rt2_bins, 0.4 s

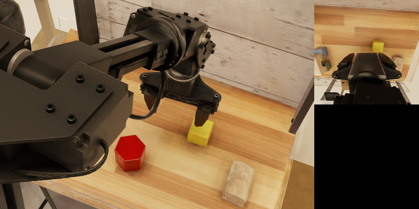R 297 -35 82, 0 1 -100, 4 -100 -1, 55. Camera -3 -122 640, 46 18 -87, 36 -93 0

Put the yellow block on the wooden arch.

0 133 114 117 127 128 125 1
